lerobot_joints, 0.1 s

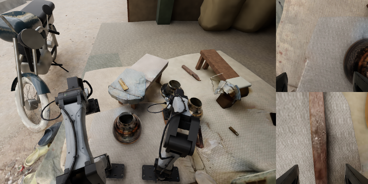R joints -15 94 65 -53 -2 -23, 306 -226 83, 15 0 -99, 14 -99 2, 56. L joints 23 68 83 -80 -2 -1, 220 247 266, 37 20 -91, 40 -91 -3, 79. Camera -120 -28 802, 67 3 -74, 5 -100 1
{"right_j1.pos": -15.1, "right_j2.pos": 93.7, "right_j3.pos": 65.0, "right_j4.pos": -53.0, "right_j5.pos": -2.4, "right_j6.pos": -22.9, "right_grip.pos": 57, "left_j1.pos": 22.5, "left_j2.pos": 67.5, "left_j3.pos": 82.6, "left_j4.pos": -80.4, "left_j5.pos": -2.2, "left_j6.pos": -0.7, "left_grip.pos": 81}

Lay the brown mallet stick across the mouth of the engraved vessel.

{"right_j1.pos": -15.7, "right_j2.pos": 94.4, "right_j3.pos": 62.7, "right_j4.pos": -50.1, "right_j5.pos": -4.4, "right_j6.pos": -25.2, "right_grip.pos": 57, "left_j1.pos": 22.5, "left_j2.pos": 67.5, "left_j3.pos": 82.6, "left_j4.pos": -80.4, "left_j5.pos": -2.2, "left_j6.pos": -0.7, "left_grip.pos": 81}
